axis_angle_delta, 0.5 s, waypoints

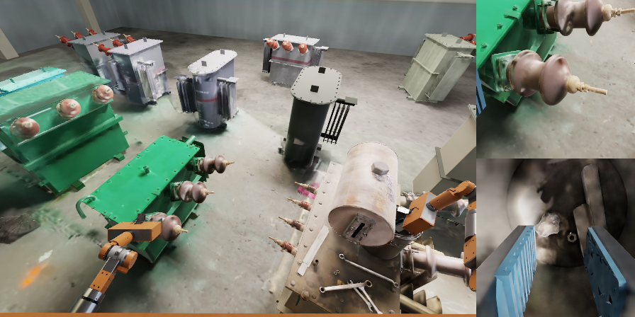R 500 -670 178, 11 13 -99, 73 -68 -1, 27. L 522 387 164, 73 0 -69, 1 -100 0, 88. Base. Camera 59 1 969, 73 0 -68, 0 -100 0

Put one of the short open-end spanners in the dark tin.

right position: -0.2 -0.1 2.5; rotation: 0.64 -0.76 -0.08 2.4; gripper: 4.4
left position: 0.0 0.0 0.0; rotation: 0.95 -0.10 -0.31 0.1
base: 0.0 0.0 0.0
